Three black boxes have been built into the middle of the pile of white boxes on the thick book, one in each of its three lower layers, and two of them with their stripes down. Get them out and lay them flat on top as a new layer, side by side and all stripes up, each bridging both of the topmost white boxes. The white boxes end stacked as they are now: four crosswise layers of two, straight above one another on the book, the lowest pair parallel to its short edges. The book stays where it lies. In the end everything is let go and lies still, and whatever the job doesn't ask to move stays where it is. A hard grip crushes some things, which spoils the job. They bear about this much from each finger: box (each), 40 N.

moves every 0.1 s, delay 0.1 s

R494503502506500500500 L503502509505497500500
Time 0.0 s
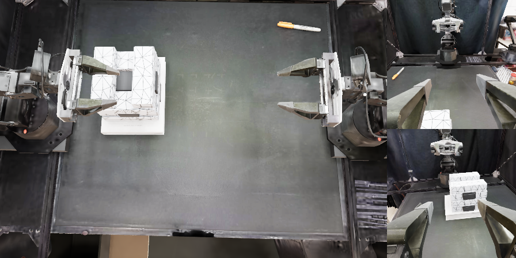C578 R540661305400502505505502600062 L457660305600501497497494400062

R487506504512501499500 L505503518511494500500
R477513508522501499500 L507508536519488502500
R471517510529501499500 L508509548525485504500
R469519512535500500500 L505511563530482507460
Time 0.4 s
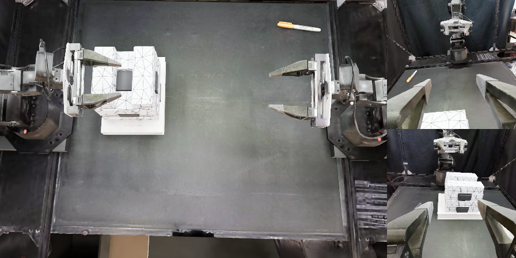C578 R535665306400504505504483598062 L459662312600501505505510401062

R469519511538498500500 L501511571532481508460
R471518511539497500500 L493508576531482509460
R473516510539497501500 L487504575529484510471
R474515509538496501500 L477505572525487512484
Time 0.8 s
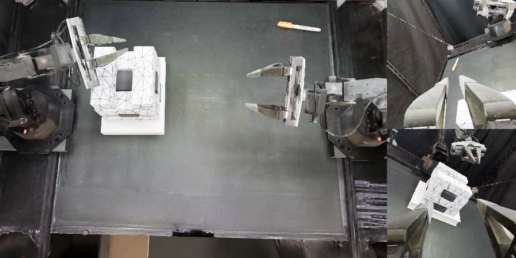C578 R524675309400506504500439579062 L459667337596505527522547414009

R476514509538495501500 L470508569521490514500
R477513510539495501500 L460515560513494516500
R477513510539495502500 L453523552506497517500
R477512510538495502500 L450535533496502518500
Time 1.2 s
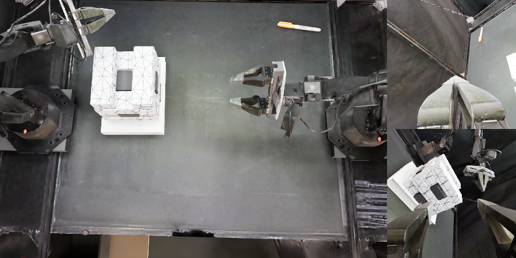C578 R516682312400508500493408539062 L448673360591514539520568429000

R478512511538496502500 L449545518488506518500
R478511511538496502500 L455550495480512515500
R478511511538496501500 L459552480476515512500
R477510513538496501500 L467548462473518508500
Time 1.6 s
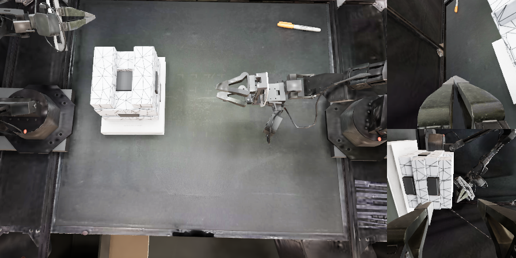C578 R509689314401510497490401489062 L431691363589539525498557418000

R477510514538496502500 L473544451470520505500
R477510514538496502500 L479533442470523501500
R476509514538495502500 L484526436470524497500
R476509514538496501500 L488515440474522495500
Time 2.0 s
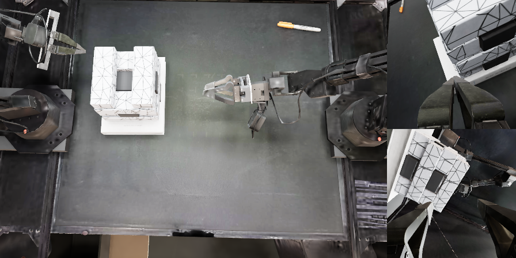C578 R501696317401514496490419442062 L421706345587547485471524407000

R475509514539496501500 L491508445478520493500
R475509514538496501500 L494501455483516493500
R474509514538496501500 L496498464486512493500
R476508513534496500500 L501497477491507495500
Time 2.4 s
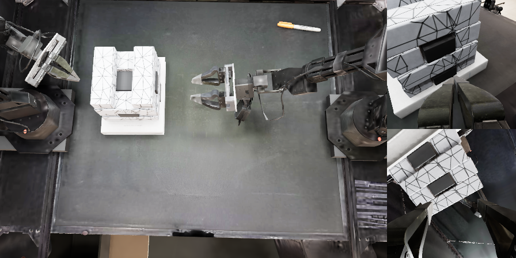C578 R493703321402518497495456410062 L417709328582534453450502413000

R477505512531496500500 L505497486495504497500
R480501510525497501500 L509498493498502498500
R483499508520498501500 L511498496
R485495506512499502500 L508498498
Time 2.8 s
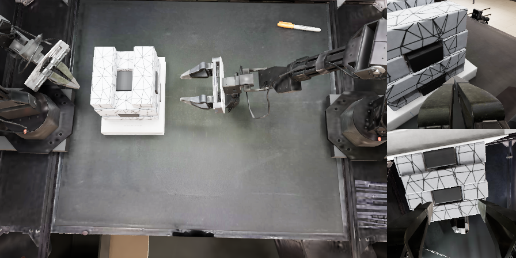C578 R487708323403523499499491400062 L418708324580529447445498417000

R485491504507500502500 L504499498
R486489501504500503500 L502499498
R486488500503500503500 L502499499
R490487499502500503500 L502498498
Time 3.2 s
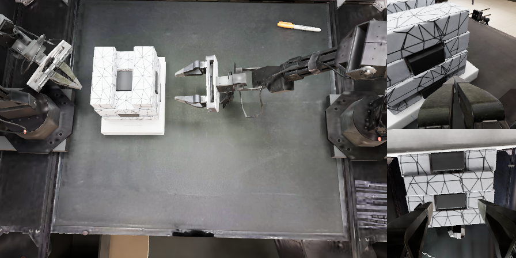C578 R483710325403524501499498400062 L420708323580529447445498417000

R493487500502500503500 L502498498
R496487500502499503500 L501499499
R496488500501499503500
R497488501
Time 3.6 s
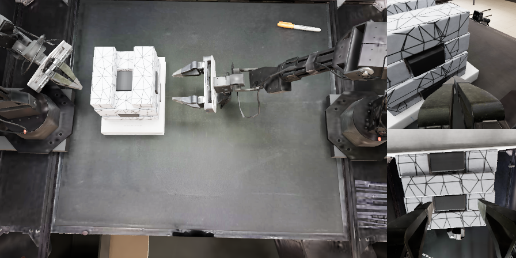C578 R481710325403524500499499400062 L420708323580528447445498416000

R497487501
R497488501
R498489501
R499490501
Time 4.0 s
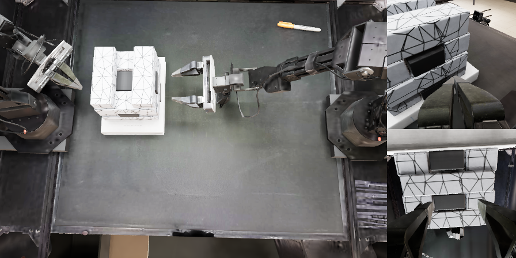C578 R481709325403523500500500400062 L420708323580528447445498416000

R500493501
R499496501
R500498501
hold
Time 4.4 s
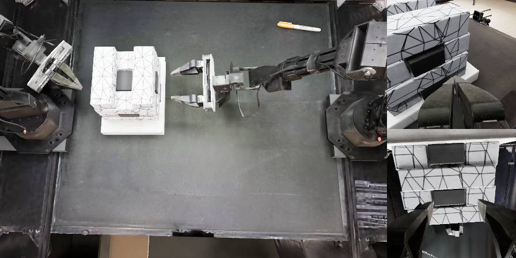C578 R481707325402521500500500400062 L420708323580528447445498416000

hold
hold
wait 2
R498500503 L506500502
R496498506 L512500504
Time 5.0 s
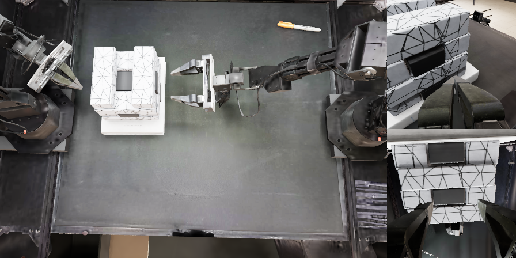C578 R480707324402521500500500400062 L420708323580528447446498416000

R494499508 L516500504
R495500509 L517500505
R497502506 L517500505
R499505504 L516500505
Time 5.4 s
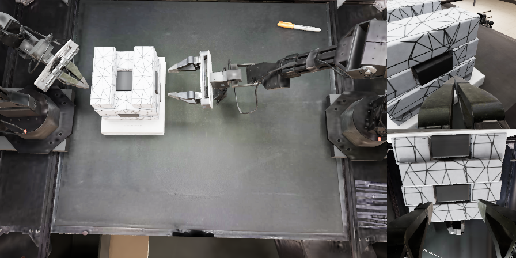C578 R479705326402520500500500400062 L425708323580527447445497416000

R499506502 L515501505
R500506501 L514501505
R500506501 L513501505
R500507501 L512501505
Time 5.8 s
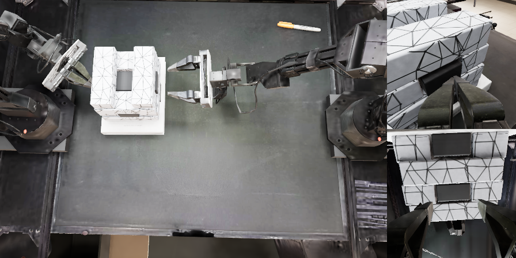C578 R478705327402520500500500400062 L430708323580527447445497416000

R500505502 L508501505
R500506502 L504500505
R500504501 L502501505
R500502500 L501501505
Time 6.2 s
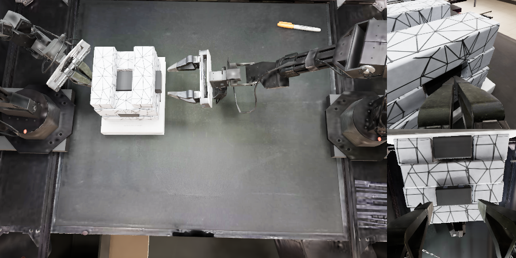C578 R478706327402521500500500400062 L432708323580527447445497416000

L501501504
L501501504
L501500503
L500500502
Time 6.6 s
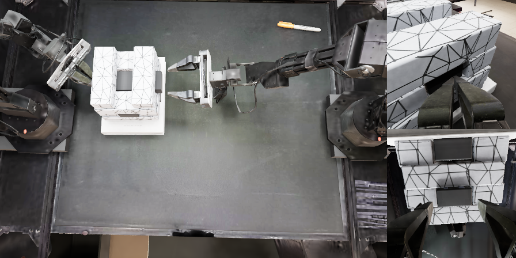C578 R478706327402521500500500400062 L433708324580528447445498416000

hold
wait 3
R500501497 L503501501
R499500495 L505501500
R497501494501499499500 L504501500
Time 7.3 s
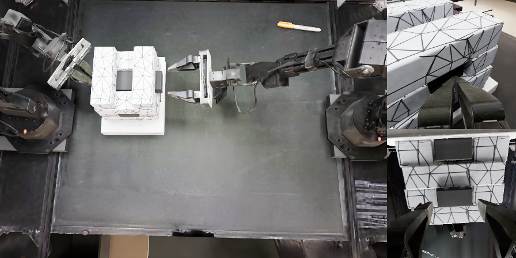C578 R478706327402521501499500400062 L433708325580528447446498416000

R495502494 L502500500
R492501494
R491501494
R492500494
